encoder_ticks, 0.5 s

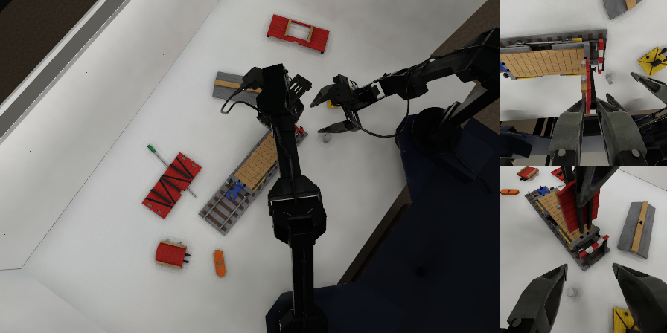R joints -1 1 70 -67 -38 25, 263 -171 108, 49 58 -65, 76 -65 -1, 69. L joints -46 43 -35 -14 96 -40, 305 -96 174, -33 0 -94, -11 -99 3, 12. Camera 177 251 1280, 13 -17 -98, -80 -60 0
2041,2054,2840,1291,1613,2327,69,1523,2535,1651,1892,3137,1595,12

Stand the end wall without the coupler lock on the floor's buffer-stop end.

2041,2054,2840,1291,1613,2327,69,1533,2544,1656,1886,3127,1570,0
